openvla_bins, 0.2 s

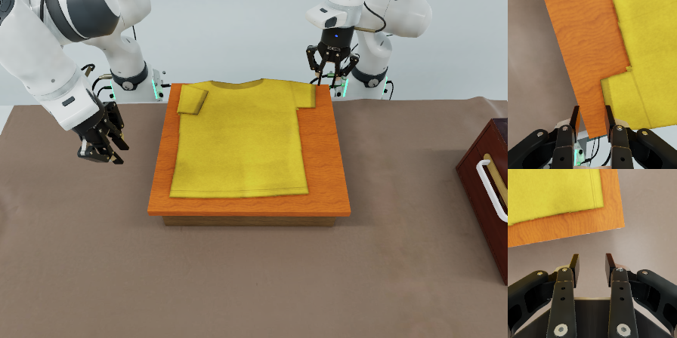R -283 -34 805, 24 55 80, -17 83 -53, 34. L 197 -237 1038, -7 73 68, -96 -23 15, 34. Camera 870, 1 -59 -80

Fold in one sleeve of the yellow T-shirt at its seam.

128 128 128 128 128 128 99 121 127 139 129 121 119 99
